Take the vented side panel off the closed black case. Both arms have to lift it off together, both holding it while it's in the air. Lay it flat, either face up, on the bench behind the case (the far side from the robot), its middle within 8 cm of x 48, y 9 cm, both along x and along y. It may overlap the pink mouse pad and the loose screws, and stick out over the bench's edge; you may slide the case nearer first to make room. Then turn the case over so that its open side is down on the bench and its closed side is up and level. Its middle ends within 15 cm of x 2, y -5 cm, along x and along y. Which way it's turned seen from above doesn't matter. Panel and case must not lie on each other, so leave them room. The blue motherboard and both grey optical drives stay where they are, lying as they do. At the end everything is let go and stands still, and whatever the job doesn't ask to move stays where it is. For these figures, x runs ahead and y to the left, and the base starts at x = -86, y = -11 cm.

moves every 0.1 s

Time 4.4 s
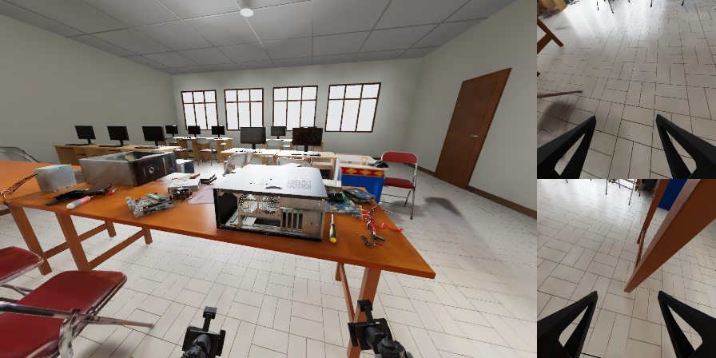C517 R591684368510559580599484499089e580658214 L442690365491562578598518497089e447659213 E500518

R495485484502497502460 L504483486502503498460 B500500502
R491470469504493504460 L508464472505507495460
R488464459505491504460 L510458462506509494460
R495467457504492503460 L504462460506508496460
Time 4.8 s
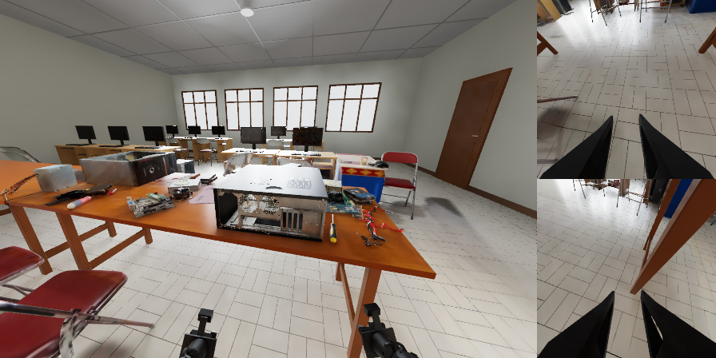C517 R586673359500554584599489507038e583658205 L446678357501557582599512491038e444658204 E500518

R492467458504492504462 L507461461506508496462
R489465459505492504478 L510458462506509495479
R489465459505492504500 L510458463506509495500
R489466459505492504500 L508459463506508496500
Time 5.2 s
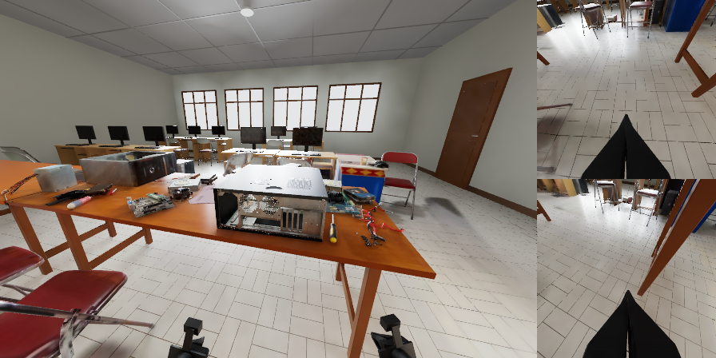C517 R581656341486546587598495519000e588654187 L448660341515549586598506479000e437653187 E500518

R490466459505492503500 L510459462506509495500
R488466459504491504500 L511459462506509495500
R488466459504491504500 L509459462506508496500
R489465460505492504500 L511460462505509495500
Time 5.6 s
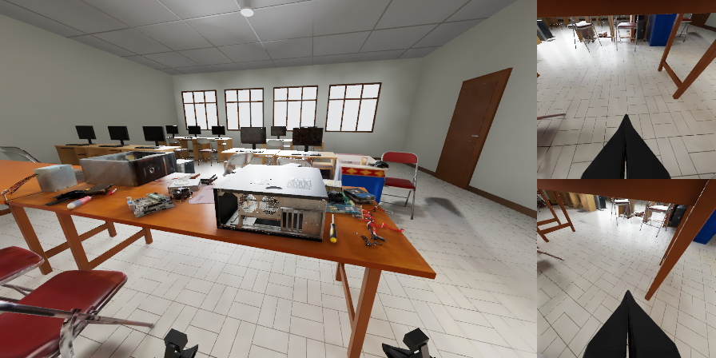C517 R577641325472538588595499530000e592648173 L451643326529540587595501468000e433648174 E500518

R493481475502495502500e511486476 L508477476503506497500e489487478
R497497490e508493491 L502493492e492494492
R501503501
R501503501
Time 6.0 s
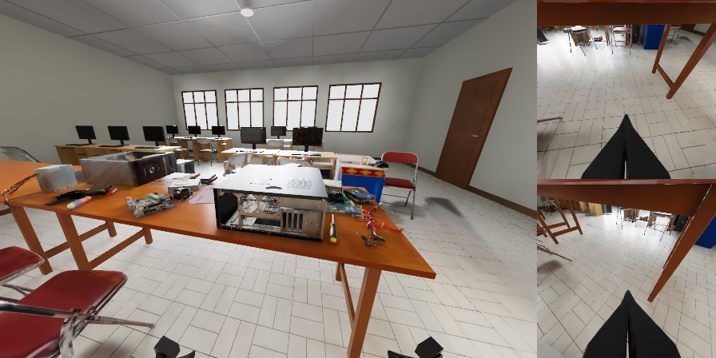C517 R576637320469537588594500533000e595645167 L452639322532538587594500465000e430645169 E500518

R501503501 L501499501
R501503501 L501499501
R501503501 L501499501
R501502501 L501498501
L501498501
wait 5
R500494500e499493499 L501493500e501493500
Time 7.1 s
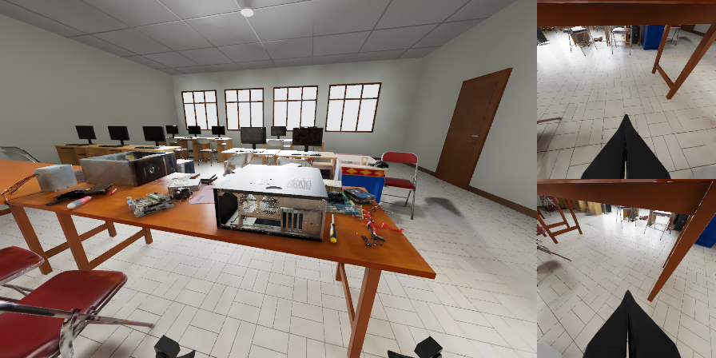C517 R576638320469537588594500533000e595645168 L452639322532538587594500465000e430644169 E500518

R500486500e499486499 L501486500e501486500
R500479500e499481500 L500480500e501481500
R499476500e500480499 L499478500e500480500
R499476500e500478499 L500477500e500478500
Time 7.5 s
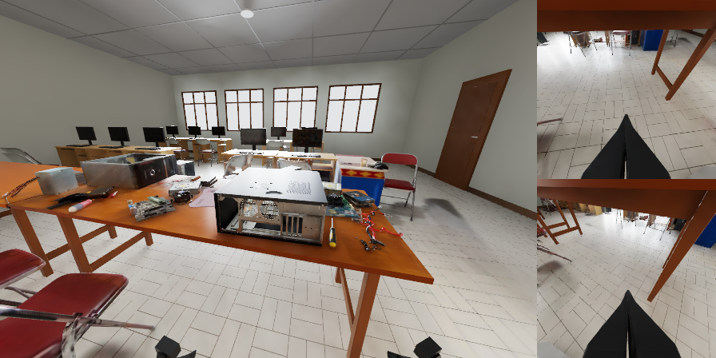C517 R576639321469538587594500533000e595645168 L452639322533538587594500465000e430645169 E500518

R500476499e499478499 L500477500e500478500
R500476500e499478499 L499477499e500478500
R500476500e499478499 L499477499e500478499
R500475500e500477499 L500478499e500478500
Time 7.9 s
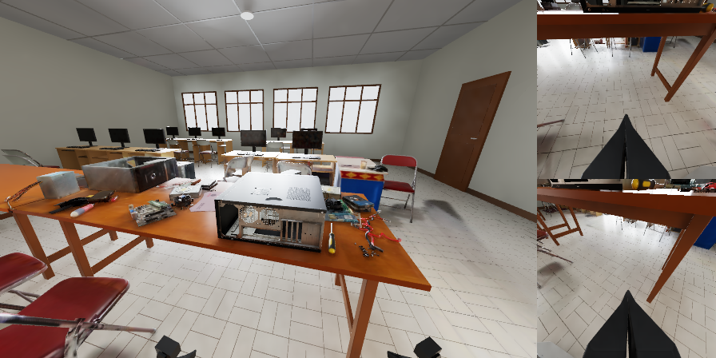C517 R576639321469538587594500533000e595645168 L452639322533538587594500465000e430645169 E500518

R500475500e500477499 L500478500e500478500
R499476500e499478499 L499478499e500478500
R499476499e499477499 L499478499e500478500
R500476499e499477499 L500478500e500478500
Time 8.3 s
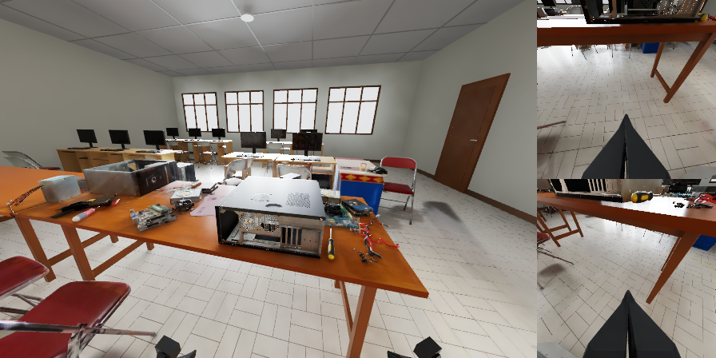C517 R576639321469538587594500533000e595645168 L452639322533538587594500465000e430645169 E500518

R500475499e499477499 L500478500e500477500
R500475500e499477499 L499478499e500477499
R500476500e499478499 L499478499e500478500
R500476499e500478499 L499478499e500478500
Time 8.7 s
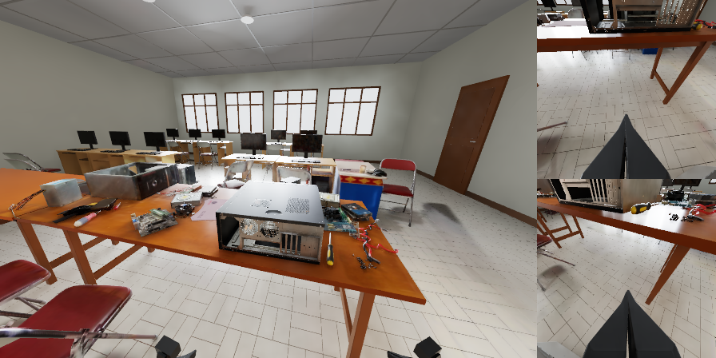C517 R576639321469538587594500533000e595645168 L452639322533538587594500465000e430645169 E500518

R499476500e500478499 L499479499e500478500
R499476499e499477499 L500478500e500477500
R500476500e499477499 L500478499e500477500
R500476500e499477499 L499478499e500477499
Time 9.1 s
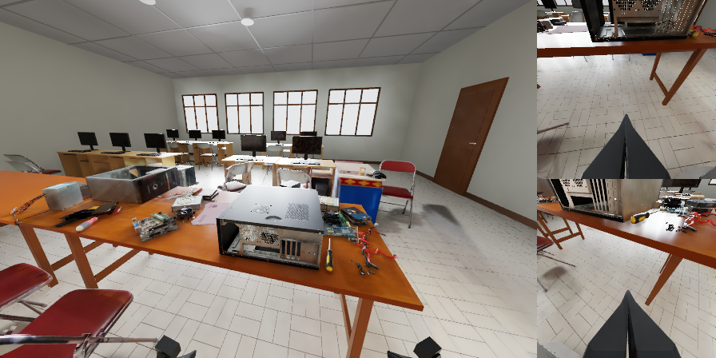C517 R576638321469538587594500533000e595645168 L452639322533537587594500465000e430645169 E500518

R500476499e499477499 L499478500e501478500
R500476500e499478499 L499479499e500478500
R500477500e500478499 L499478500e500478499
R500476500e500477499 L500478500e500478500
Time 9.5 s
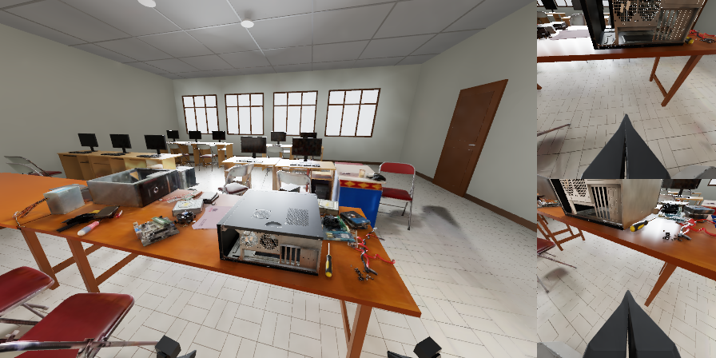C517 R576638321469538587594500533000e595645168 L452639322533537587594500465000e430645169 E500518

R500476499e499477499 L499478500e500478499
R500476500e499478499 L499478499e500478499
R500477500e499478499 L499478500e500478499
R500476499e499477499 L499478500e500478499
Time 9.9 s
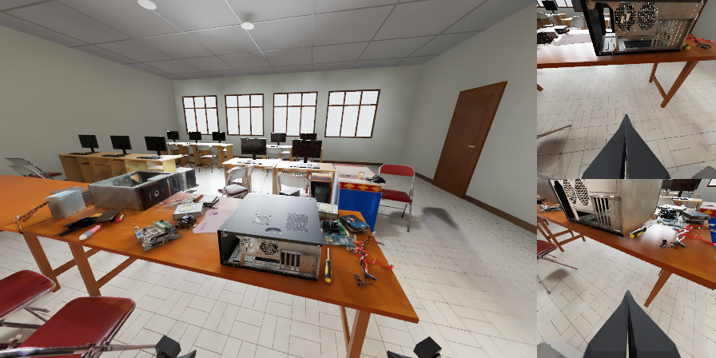C517 R576638321469538587594500533000e595645168 L452639322533537587594500465000e430645169 E500518

R500476499e500477499 L499478499e500478499
R500477500e500478499 L500478500e500478499
R500476500e499478499 L500479500e500478499
R500476500e499477499 L499478499e500477499
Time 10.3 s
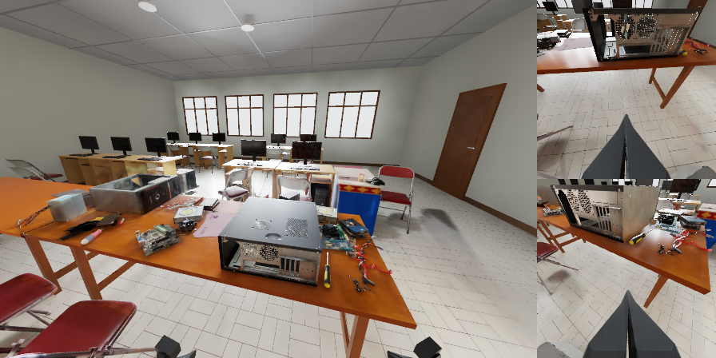C517 R576638321469538587594500533000e595645168 L452639322533537587594500465000e430645169 E500518

R500476499e499477499 L499478499e500478499
R500476500e499478499 L499479499e500478499
R500477500e499478499 L499479499e500478499
R500476499e499477499 L500479499e501478499
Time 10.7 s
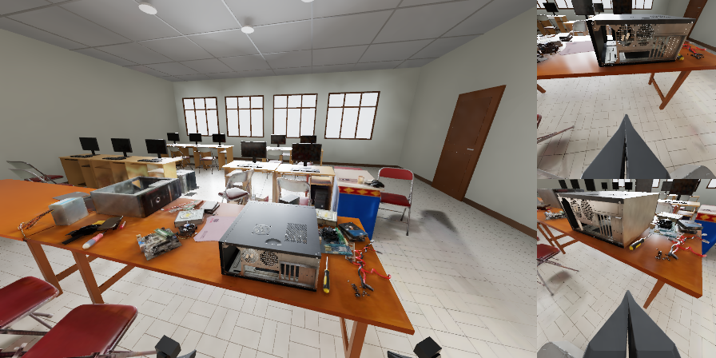C517 R576638321469538587594500533000e595645168 L452639322533537587594500465000e430645169 E500518

R500476499e500477499 L500479499e500477499
R499477499e500477499 L499478499e500477500
R499476500e499477499 L499478499e500477500
R500476500e499478500 L499478499e500477499
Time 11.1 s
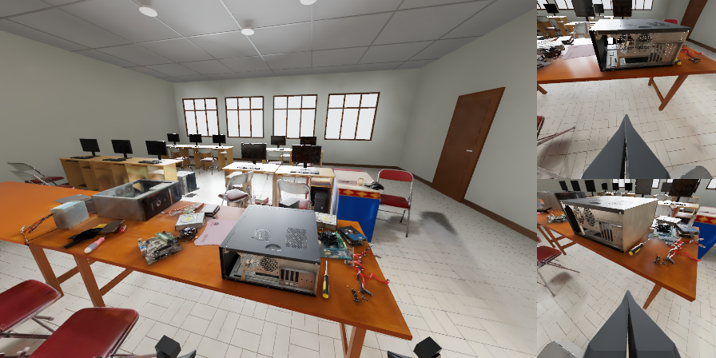C517 R576638321469538587594500533000e595645168 L452639322533537587594500465000e430645169 E500518

R500476500e499478499 L499478499e500478499
R500476500e500478499 L500479499e500478499
R500476499e500477499 L500479500e500478499
R500476499e499477499 L499478500e500477500
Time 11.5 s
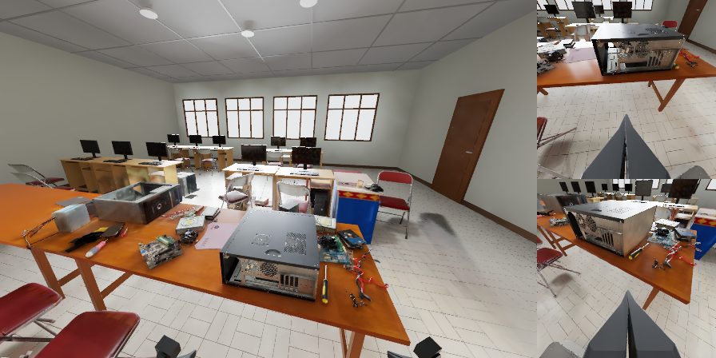C517 R576638321469538587594500533000e595645168 L452639322533537587594500465000e430645169 E500518

R500476500e499477499 L499478499e500477499
R500476500e499478499 L499478499e501478499
R500476499e500478499 L499478499e500478500
R500477499e500478499 L499479499e500478499
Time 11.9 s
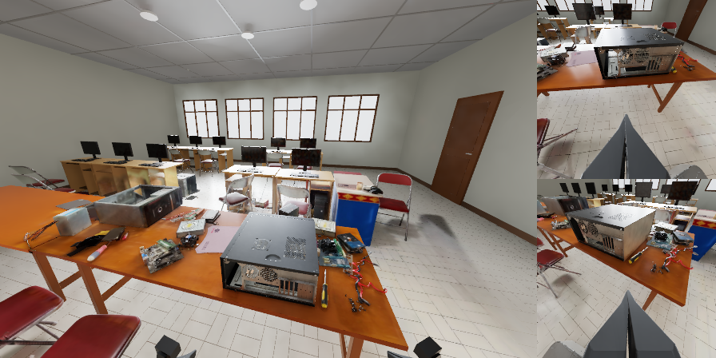C517 R576638321469538587594500533000e595645168 L452639322533537587594500465000e430645169 E500518

R499477499e499477499 L500478500e500477500
R500476500e499477499 L500478500e500477499
R500476500e499477500 L499478500e500477499
R500476500e499478499 L499478499e500478499
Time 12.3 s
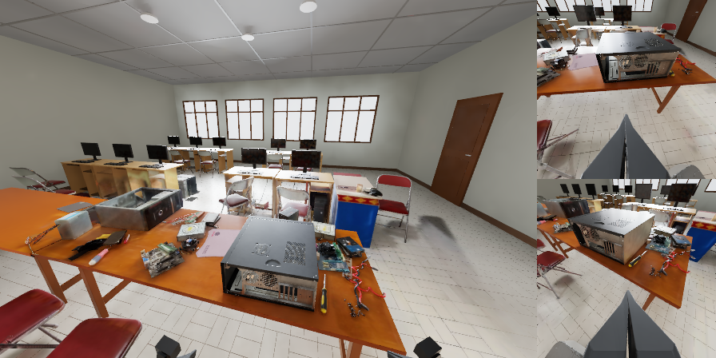C517 R576638321469538587594500533000e595645168 L452639322533537587594500465000e430645169 E500518

R500476500e500478499 L499478499e501478499
R500477499e500478499 L499479499e500478499
R500477499e499477499 L500479500e500478500
R500476500e499477499 L500479499e500477500
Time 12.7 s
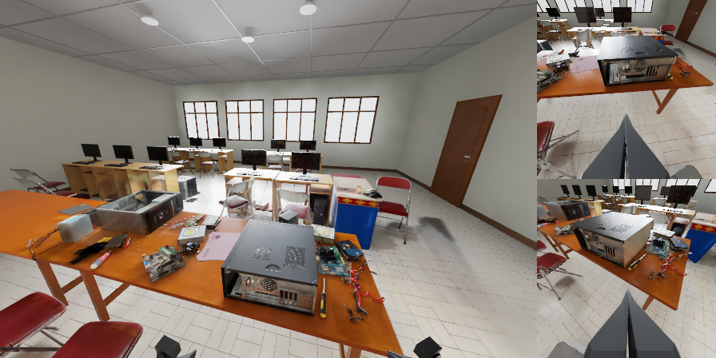C517 R576638321469538587594500533000e595645168 L452639322533537587594500465000e430645169 E500518

R500482500e499483499 L499484499e500483499
R500489499e499490499 L499491499e500490500
R500495499e499496499 L499497499e500496499
R500497500e499497499 Le501498499
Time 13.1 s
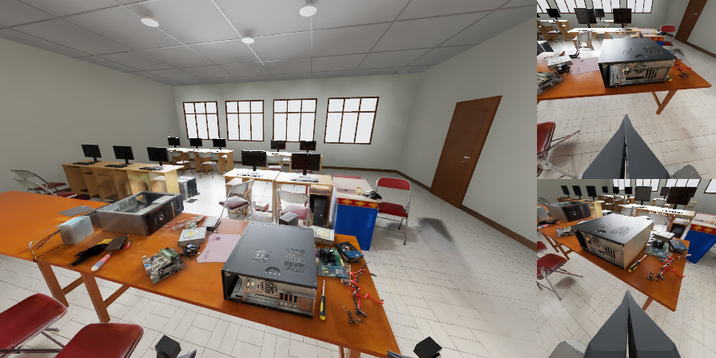C517 R576638321469537587594500533000e595645168 L452639322533537587594500465000e430645169 E500521

R499497500e499498499 Le501498499
R500498499e499498499 Le500498499
R500497500
R500497500
R500498499
R500498499
R500497500
R500497500
R500497499
R500498499
R499498500
R499497500
R500497499
R500497500
R500498500
R500497499 E500660
R500497499 E500660
R500498499 E500614
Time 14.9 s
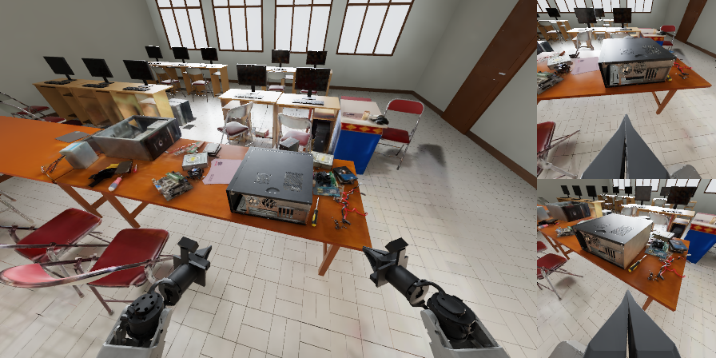C541 R575633318469538587594500534000e595640165 L452633319532538587594500465000e431640166 E500542

R499497500 E500540
R499497500
R500497500
R500497499
R500498499 B504503498
R499498500 B507506497
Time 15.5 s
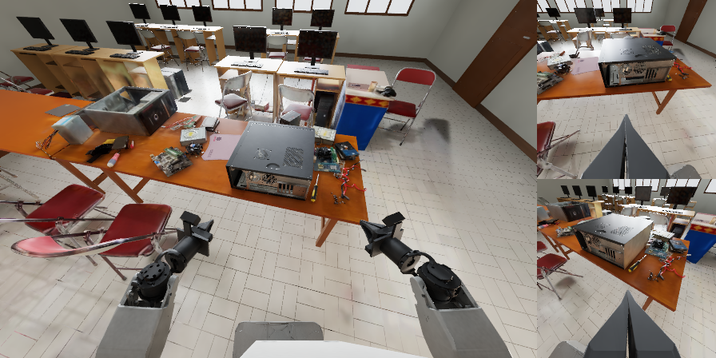C549 R575631317469538587594500534000e595638165 L452631318532538587594500465000e431638166 E500550

R500498500 B511509495
R500498499 B514512494
R500498500 B515513494
R500498500 B515513494
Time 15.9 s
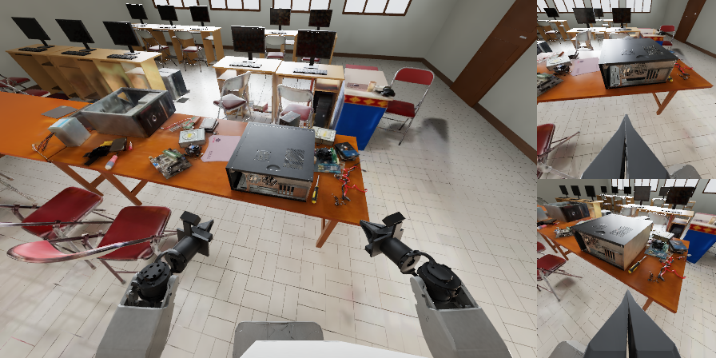C549 R575631317469538587594500534000e595638165 L452631318532538587594500465000e431638165 E500550

R500498500 B515513494
R500498500 B515513494
R500498499 B515513494
R500498500 B515513494
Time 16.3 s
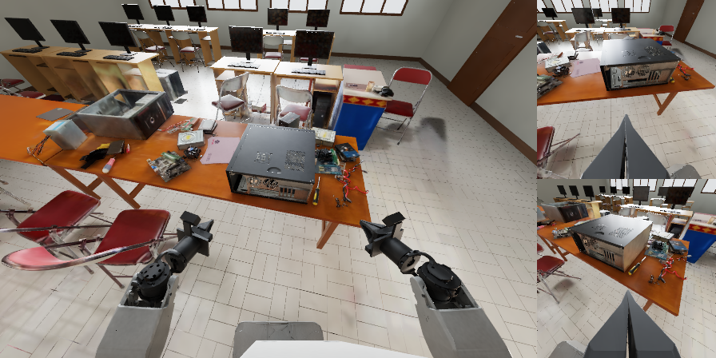C549 R575631317469538587594500534000e595638165 L452631318532538587594500465000e431638165 E500550

B516513494
R500498500 B516513494
R500498499 B516513494
R500498499 B515513494
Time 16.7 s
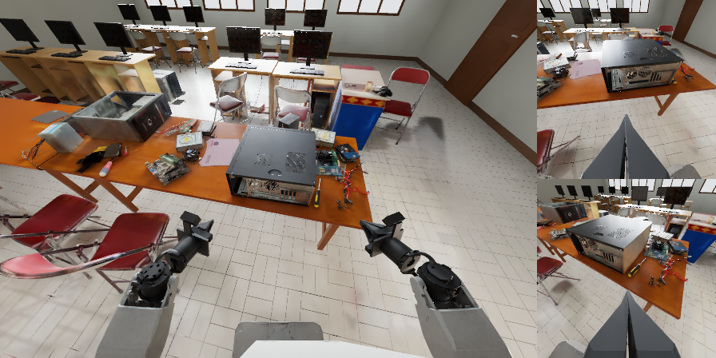C549 R575631317469538587594500534000e595638165 L452631318532538587594500465000e431638165 E500550

B515513493
R499498500 B515512493
R499498500 B515512494
B515513494
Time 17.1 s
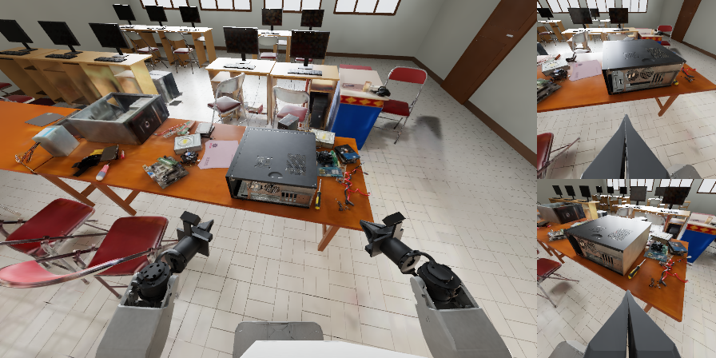C549 R575631317469537587594500534000e595638165 L452631318532538587594500465000e431638165 E500550

B515513494
B515513494
B515513494
B515513494
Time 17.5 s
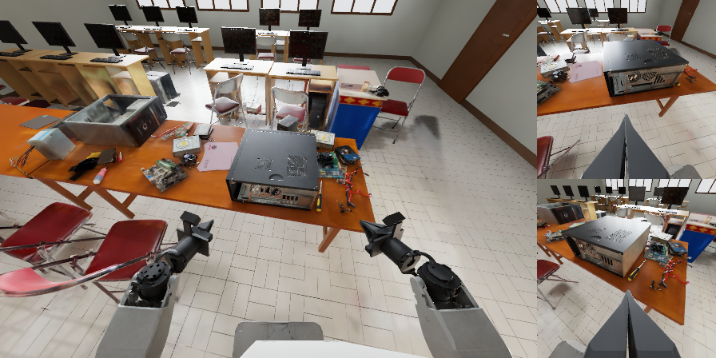C549 R575631317469537587594500534000e595638165 L452631318532538587594500465000e431638165 E500550

B515513494
B515513494
B515513494
B515513494
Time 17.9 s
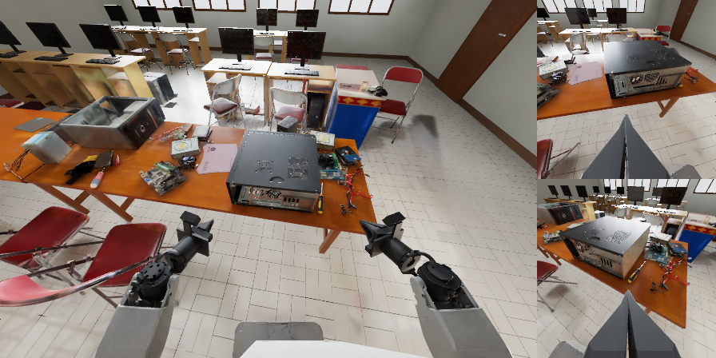C549 R575631317469537587594500534000e595638165 L452631318532538587594500465000e431638165 E500550

B515513494
B515513494
B515513494
B515513493
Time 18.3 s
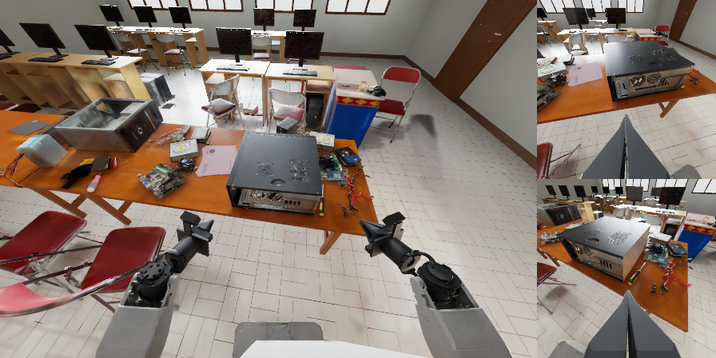C549 R575631317469537587594500534000e595638165 L452631318532538587594500465000e431638165 E500550

B515513494
B515513494
B515513494
B516513494
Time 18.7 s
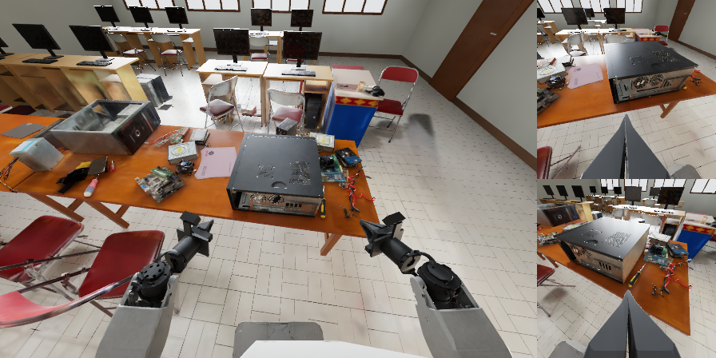C549 R575631317469537587594500534000e595638165 L452631318532538587594500465000e431638165 E500550

B516513494
B516513493
B515513494
B515513494
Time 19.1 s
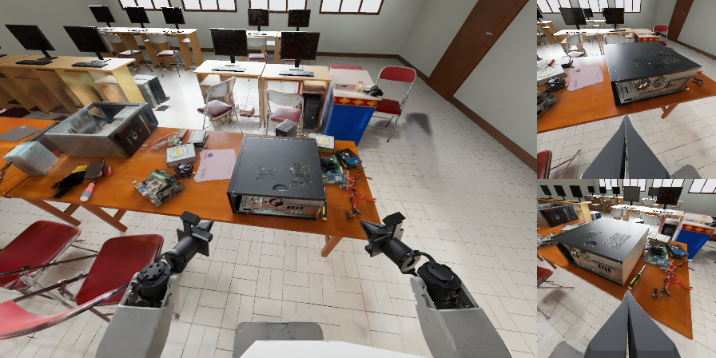C549 R575631317469537587594500534000e595638165 L452631318532538587594500465000e431638165 E500550

B515513494
B515513494
B515513493
B515513494
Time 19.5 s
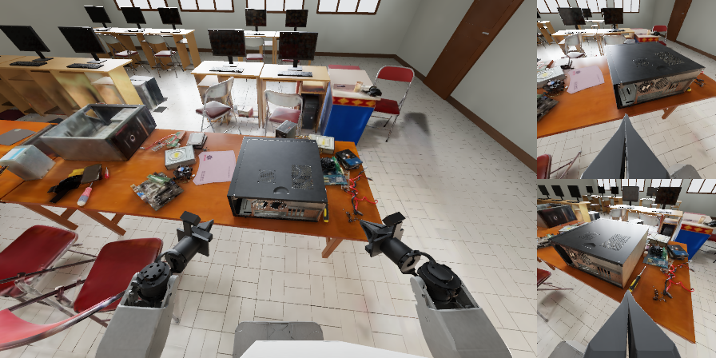C549 R575631317469537587594500534000e595638165 L452631318532538587594500465000e431638165 E500550

B515513494
B515513494
B515513494
B515513494
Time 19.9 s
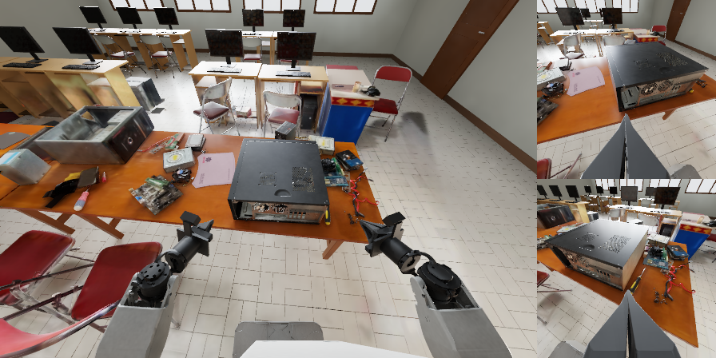C549 R575631317469537587594500534000e595638165 L452631318532538587594500465000e431638165 E500550

B515513494
B515513494
B515513493
B515513493
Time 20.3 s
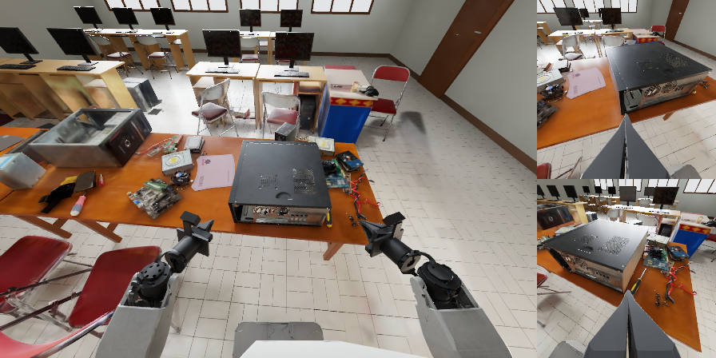C549 R575631317469537587594500534000e595638165 L452631318532538587594500465000e431638165 E500550

B515513494
B515513494
B515513494
B515513494
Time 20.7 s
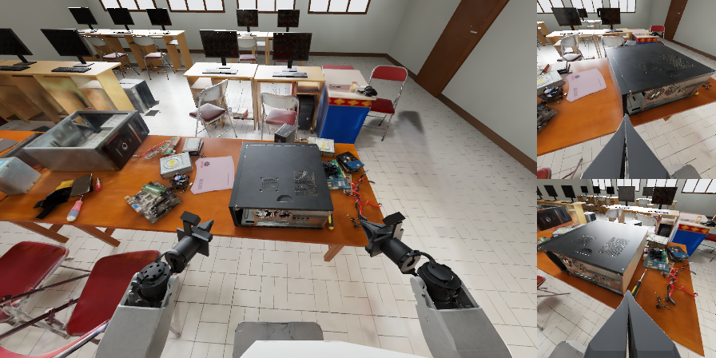C549 R575631317469537587594500534000e595638165 L452631318532538587594500465000e431638165 E500550

B515513494
B515513494
B515513494
B515513494
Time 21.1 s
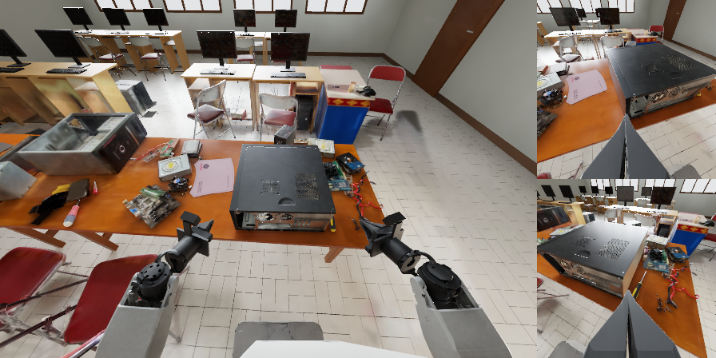C549 R575631317469537587594500534000e595638165 L452631318532538587594500465000e431638165 E500550

B515513494
B515513494
B515513494
B515513494
